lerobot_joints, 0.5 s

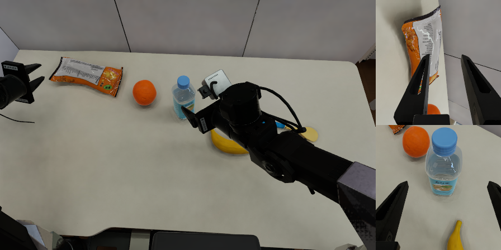R joints 42 107 -71 -6 -5 4, 360 -6 167, 70 54 -47, 61 -79 0, 90. L joints 23 112 -63 -13 -27 -71, 460 450 115, 86 -13 -50, 49 -9 87, 36. Camera 56 10 665, 43 2 -90, 5 -100 0
{"right_j1.pos": 41.6, "right_j2.pos": 107.1, "right_j3.pos": -71.0, "right_j4.pos": -6.4, "right_j5.pos": -4.8, "right_j6.pos": 3.7, "right_grip.pos": 92, "left_j1.pos": 23.2, "left_j2.pos": 112.5, "left_j3.pos": -63.4, "left_j4.pos": -13.1, "left_j5.pos": -27.0, "left_j6.pos": -71.4, "left_grip.pos": 37}

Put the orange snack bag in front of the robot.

{"right_j1.pos": 41.6, "right_j2.pos": 107.1, "right_j3.pos": -71.0, "right_j4.pos": -6.4, "right_j5.pos": -4.8, "right_j6.pos": 3.7, "right_grip.pos": 92, "left_j1.pos": 22.4, "left_j2.pos": 120.1, "left_j3.pos": -58.0, "left_j4.pos": -26.3, "left_j5.pos": -26.5, "left_j6.pos": -72.1, "left_grip.pos": 37}
